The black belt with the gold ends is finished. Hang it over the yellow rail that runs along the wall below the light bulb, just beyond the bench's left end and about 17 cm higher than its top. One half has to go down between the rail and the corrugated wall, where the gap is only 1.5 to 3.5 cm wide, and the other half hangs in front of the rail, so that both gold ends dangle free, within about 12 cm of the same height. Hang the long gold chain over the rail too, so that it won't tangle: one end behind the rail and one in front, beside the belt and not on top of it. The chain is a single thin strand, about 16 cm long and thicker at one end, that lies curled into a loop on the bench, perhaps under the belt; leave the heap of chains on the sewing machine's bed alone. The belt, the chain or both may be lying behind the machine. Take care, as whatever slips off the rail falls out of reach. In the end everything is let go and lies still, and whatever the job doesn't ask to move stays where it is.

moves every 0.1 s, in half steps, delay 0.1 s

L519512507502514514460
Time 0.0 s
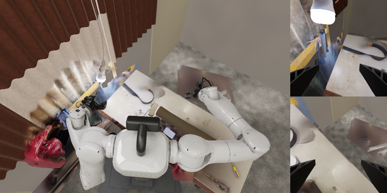C562 R587766394490584553599501517090e621695289 L429761385527557577594503465083e430751264

L539526514505528526460
L554540516504538536460
L559546519505542540465
L563546520505546542478
L562546521506546544491
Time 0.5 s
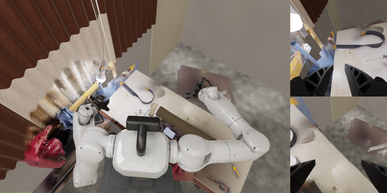C562 R587766394490584553599501517090e621695289 L441770389532563571574530440025e421748267

L563542525506546544500
L563540525505544542500
L561538527508546544500
L561538527508546544500
L561538527508546544500
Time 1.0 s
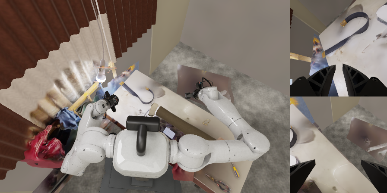C562 R587766394490584553599501517090e621695289 L457781395533572561528555421024e408745282

L561538527508546544500
L560536529508544544500
L560534531509544541500
L562534531509546541500
L560536529507546542500
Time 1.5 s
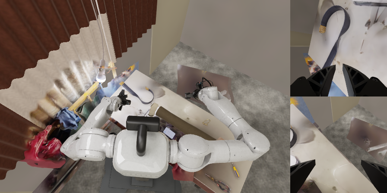C562 R587766394490584553599501517090e621695289 L472793400526580553472559425024e407744302

L564534530507544542500
L565532532509544541500
L559526528507538533500
L546520523505530528500
L526508514504516515500
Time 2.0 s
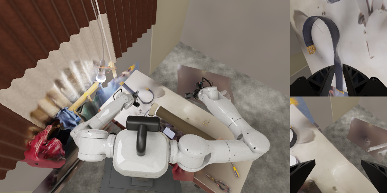C562 R587766394490584553599501517090e621695289 L485802406517585550430546446024e415744318

L512500507
hold
hold
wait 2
L506516507
L512532515
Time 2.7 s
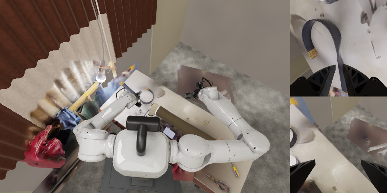C562 R587766394490584553599501517090e621695289 L487803407516585551428545447024e418744321

L514538515
L514530513
L511524511
L508512506
L506510507
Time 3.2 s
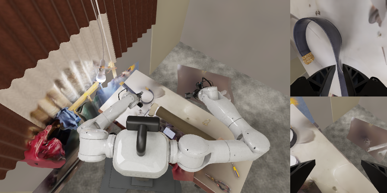C562 R587766394490584553599501517090e621695289 L490810410516585550428545447024e422745322

L506512507
L506512507
L505506503
L505506503
L505508505
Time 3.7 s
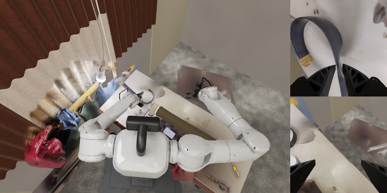C562 R587766394490584553599501517090e621695289 L491812411516585550428545447024e424746323

L505508505
L505508505
L505506503
L502504501500500500476
L502500501500500500476
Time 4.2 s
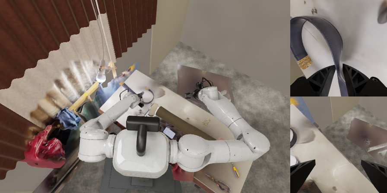C562 R587766394490584553599501517090e621695289 L491814412516585550428545447011e425746323

L502500501499500498489
L501500502499500498493
L500500500500500500493
L500500500500500500493
hold
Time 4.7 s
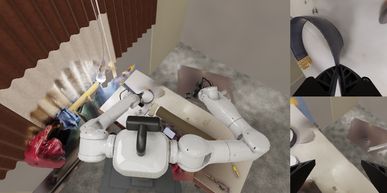C562 R587766394490584553599501517090e621695289 L491814412516585550428545447007e425746323

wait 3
L500494500
L498488501502500499493
L496476501504500501494
L492470500503500503493
L489458499505502505493
L487446499507502504493
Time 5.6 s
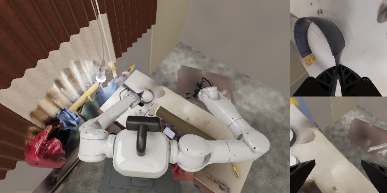C562 R587766394490584553599501517090e621695289 L491808412516584552427545449007e423745323

L483430498508502506493
L481422497510504508494
L478404496512506507494
L473394491513508509493
L466382489515510508493
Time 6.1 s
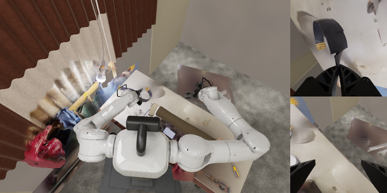C562 R587766394490584553599501517090e621695289 L486788410513581558422544456007e415741323

L461378486515510510493
L451376480516510512494
L448374477517512510493
L436378472515512510493e419428491
L425380468514512513493e411412485
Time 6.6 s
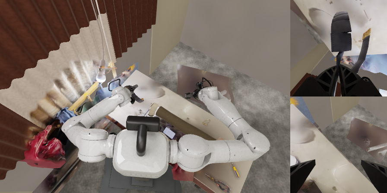C562 R587766394490584553599501517090e621695289 L476758403514575565414542470007e400729320

L411382468514514515493
L406388465514514513494
L395404464509510512493
L389416464508510514494
L377430467507508517494
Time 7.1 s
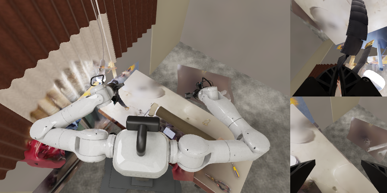C562 R587766394490584553599501517090e621695289 L455732394518570569409538485007e383697303

L366440466503508520494e533194323
L347440469501504518494e567272320
L330430478504498515494e575360335
L345442492506494513494
L379462496502500508494
